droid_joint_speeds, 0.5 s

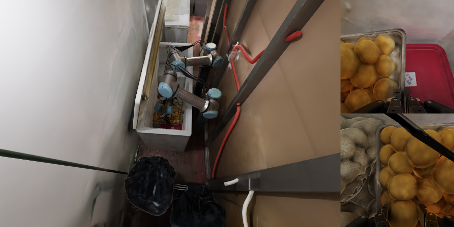R joints 112 -9 87 -160 -60 23, 428 162 238, -30 43 -85, 12 90 41, 51. L joints 79 -26 115 -156 -89 -13, 391 361 306, -39 11 -92, -1 99 12, 8. Camera 330 1027 1851, 3 -45 -89, -100 -7 0

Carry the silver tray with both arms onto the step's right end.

[-0.17, -0.34, 0.34, 0.11, -0.25, -0.18, 0.88, -0.20, -0.15, 0.09, -0.04, -0.25, -0.14, 1.00]
